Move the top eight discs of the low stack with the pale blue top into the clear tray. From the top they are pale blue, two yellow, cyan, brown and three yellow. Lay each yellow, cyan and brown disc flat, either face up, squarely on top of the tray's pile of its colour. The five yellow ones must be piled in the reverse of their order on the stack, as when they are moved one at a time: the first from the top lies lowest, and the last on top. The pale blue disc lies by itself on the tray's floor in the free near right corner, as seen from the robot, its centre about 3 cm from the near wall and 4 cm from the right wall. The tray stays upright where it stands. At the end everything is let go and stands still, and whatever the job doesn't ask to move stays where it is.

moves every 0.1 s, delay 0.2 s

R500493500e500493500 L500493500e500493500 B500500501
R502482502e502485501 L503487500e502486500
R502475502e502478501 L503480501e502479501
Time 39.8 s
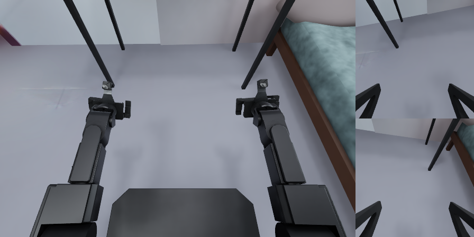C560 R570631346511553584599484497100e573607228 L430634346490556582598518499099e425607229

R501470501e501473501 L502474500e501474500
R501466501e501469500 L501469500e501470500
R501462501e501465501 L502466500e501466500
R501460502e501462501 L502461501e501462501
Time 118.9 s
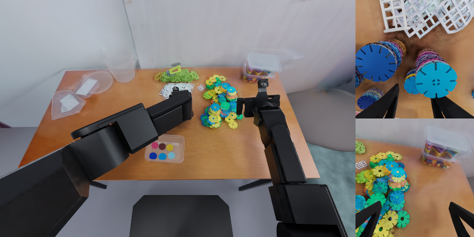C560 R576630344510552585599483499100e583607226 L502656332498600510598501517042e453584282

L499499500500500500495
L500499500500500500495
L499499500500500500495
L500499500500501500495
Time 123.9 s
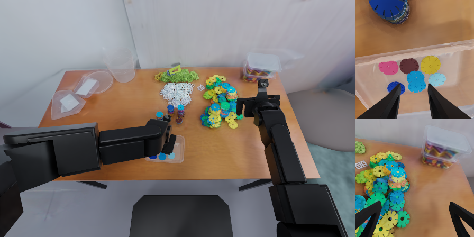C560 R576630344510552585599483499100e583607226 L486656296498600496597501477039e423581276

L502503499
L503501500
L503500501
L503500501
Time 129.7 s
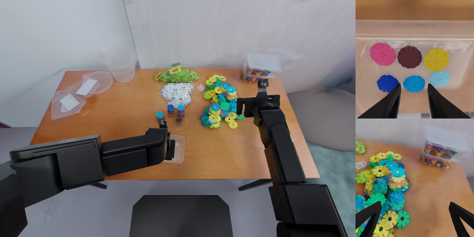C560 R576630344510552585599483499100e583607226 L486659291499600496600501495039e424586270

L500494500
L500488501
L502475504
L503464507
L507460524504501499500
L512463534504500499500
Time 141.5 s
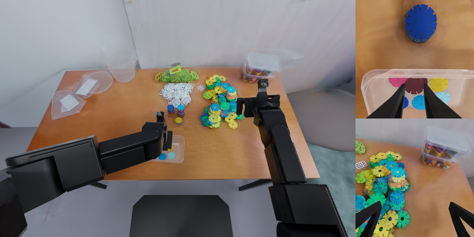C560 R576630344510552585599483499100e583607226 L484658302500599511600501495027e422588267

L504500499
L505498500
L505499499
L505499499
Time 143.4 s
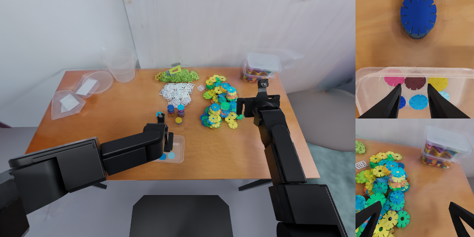C560 R576630344510552585599483499100e583607226 L485657300500600507600500497038e423587268

L507461523503499501500
L514475530503497500509
L521488534503495500509
L520498527501493500505
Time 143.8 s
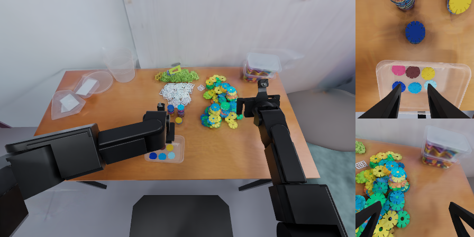C560 R576630344510552585599483499100e583607226 L487644307500600510600500499042e426583275

L515500529500492501500
L512498536501490501500
L511497535502491501500
L514502531501494501500
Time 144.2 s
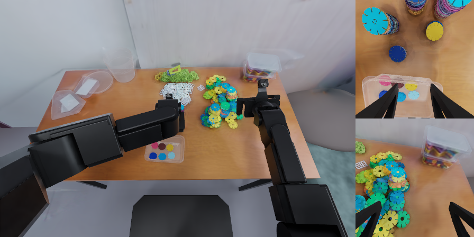C560 R576630344510552585599483499100e583607226 L495645317499600509600500509046e435582280

L511508528500495501500
L509507526500495501500
L504509520501497501500
L499511514
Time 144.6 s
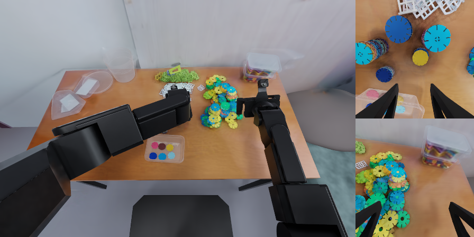C560 R576630344510552585599483499100e583607226 L502647327499600510599499515046e445582283

L497512509
L499510506
L500508504
L499508501
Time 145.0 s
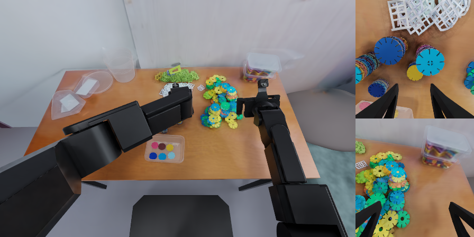C560 R576630344510552585599483499100e583607226 L502651332498599511599500516046e449582284

L498509499
L498510497
L500510497
L500507498
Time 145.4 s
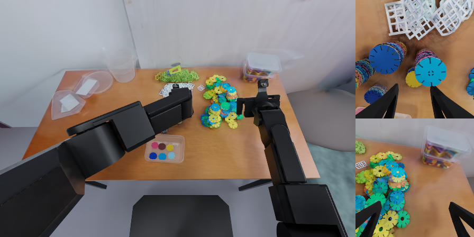C560 R576630344510552585599483499100e583607226 L502653332498599512599500516046e451583283

L500503499
hold
hold
hold
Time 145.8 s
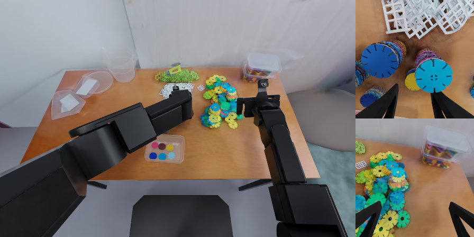C560 R576630344510552585599483499100e583607226 L502655332498599511599500517046e452583283

hold
L500502499
L499504499
L499505499
L499505498
L500503499
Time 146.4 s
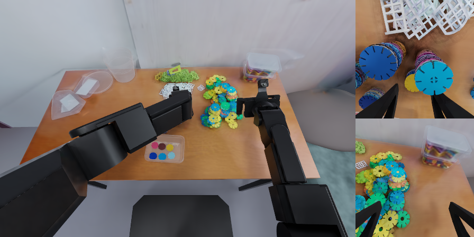C560 R576630344510552585599483499100e583607226 L502656332498599511599500517046e452583282

hold
hold
hold
hold
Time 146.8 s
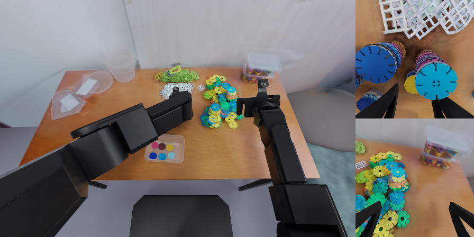C560 R576630344510552585599483499100e583607226 L502657332498599511599500517046e452584282

hold
L499501499
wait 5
L499499501500500500495
L499499501500500500495
L499498501500500500495
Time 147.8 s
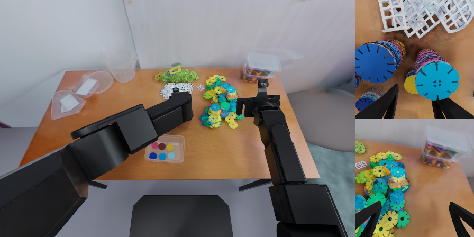C560 R576630344510552585599483499100e583607226 L502657332498599511599500517045e452584282

L499498501500500500495
L500498501500500500495
L500498501500500500495
L500498501500500500495
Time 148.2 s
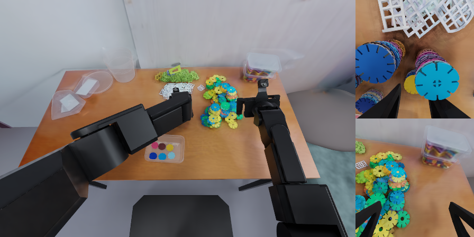C560 R576630344510552585599483499100e583607226 L502657332498599511599500517037e452584282

L500499501500500500495
L500499500500500500495
L500499500500500500495
L500499500500500500495
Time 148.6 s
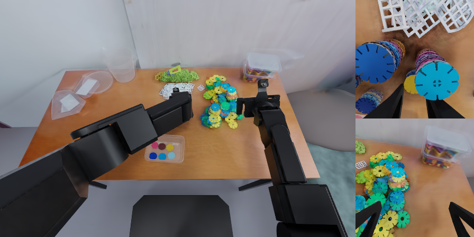C560 R576630344510552585599483499100e583607226 L502657332498599511599500517029e452584282

hold
hold
L501495499
L501490498500500500509
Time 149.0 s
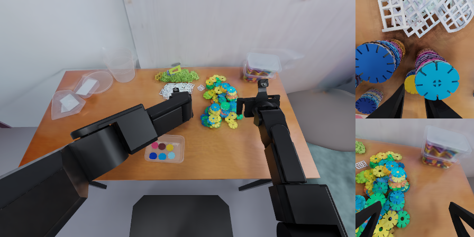C560 R576630344510552585599483499100e583607226 L502657332498599511599500517028e452584282

L501480495501502500500
L500470495502504500500
L492468486503508501500
L489469475503511500500
